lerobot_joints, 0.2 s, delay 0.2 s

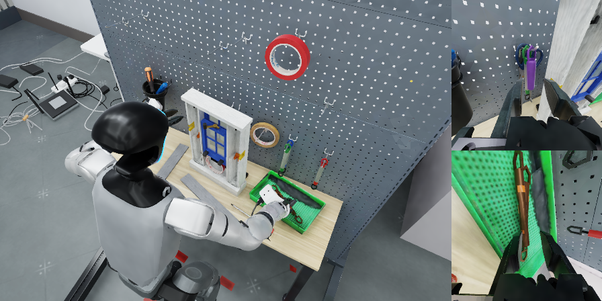R joints -43 -40 36 47 -13 8 9, 360 -276 46, 69 -7 -72, 66 -34 66, 29. L joints -21 57 -10 -4 -54 0 -9, 369 191 257, 91 -40 -10, -41 -91 0, 32. Camera -223 -360 1014, 55 32 -77, 51 -86 0
{"right_j1.pos": -42.5, "right_j2.pos": -39.7, "right_j3.pos": 35.8, "right_j4.pos": 47.2, "right_j5.pos": -12.9, "right_j6.pos": 8.5, "right_j7.pos": 9.3, "right_grip.pos": 36, "left_j1.pos": -21.2, "left_j2.pos": 57.3, "left_j3.pos": -10.4, "left_j4.pos": -3.7, "left_j5.pos": -53.8, "left_j6.pos": -0.2, "left_j7.pos": -8.9, "left_grip.pos": 40}

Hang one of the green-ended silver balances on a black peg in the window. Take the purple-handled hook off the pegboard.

{"right_j1.pos": -29.4, "right_j2.pos": -50.9, "right_j3.pos": 29.2, "right_j4.pos": 12.7, "right_j5.pos": -7.7, "right_j6.pos": 25.2, "right_j7.pos": 12.1, "right_grip.pos": 37, "left_j1.pos": -21.2, "left_j2.pos": 57.3, "left_j3.pos": -10.4, "left_j4.pos": -3.7, "left_j5.pos": -53.8, "left_j6.pos": -0.2, "left_j7.pos": -8.9, "left_grip.pos": 41}
